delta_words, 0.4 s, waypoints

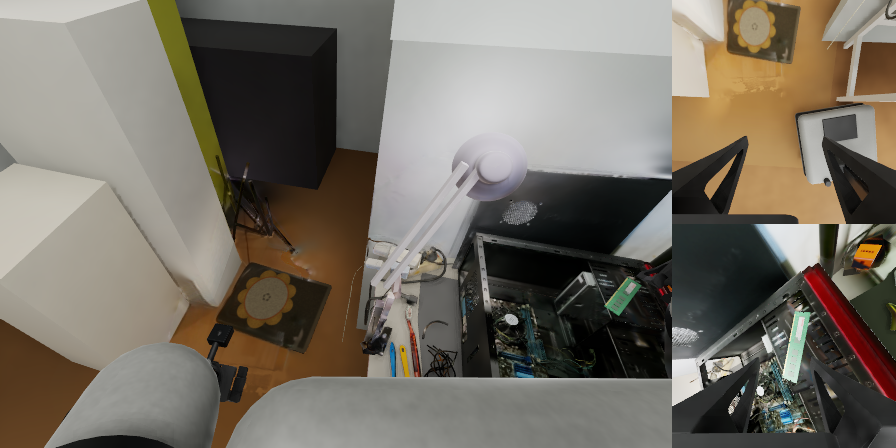R 675 541 349, 7 77 63, 68 43 -59, 60. L -255 753 234, 6 94 33, 98 -1 -17, 89. Base. Camera 790, 0 72 70, 100 -1 0

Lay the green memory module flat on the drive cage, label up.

R left 19 up 10 near 8 tipnear 8 ccw 10 tipright 9 open 1 L right 0 B500500500
